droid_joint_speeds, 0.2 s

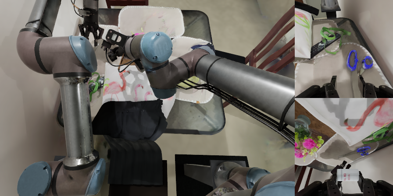R joints 121 -75 109 -172 -79 -8, 504 148 268, 55 54 -64, -71 71 -1, 44. L joints -85 -152 -29 -129 102 14, 683 344 100, -63 14 -76, 22 97 0, 46. Camera 74 5 760, 39 1 -92, 3 -100 0

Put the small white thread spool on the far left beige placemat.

[0.00, 0.00, 0.00, 0.00, 0.00, 0.00, 0.96, 0.00, 0.00, 0.00, 0.00, 0.00, 0.00, 0.47]
